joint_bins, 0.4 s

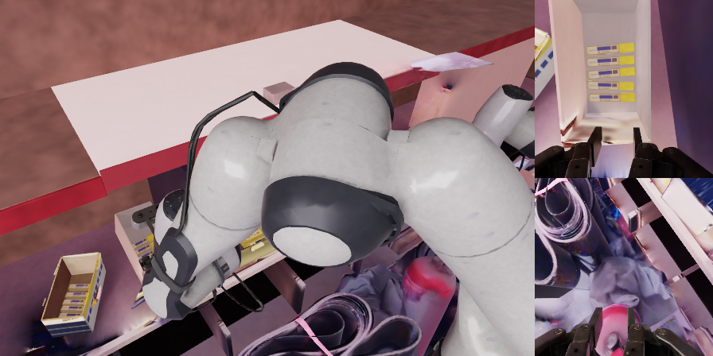R joints -34 12 24 -161 -101 195 34, 312 -119 157, 16 32 -93, 84 -54 -4, 29. L joints 55 41 -24 -123 29 183 12, 601 516 121, 47 0 -88, -3 -100 -1, 36. Camera -31 690 875, 62 -47 -63, -61 -80 0

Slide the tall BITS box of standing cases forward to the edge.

152 133 87 136 97 127 136 86 127 127 129 127 128 129 128 105
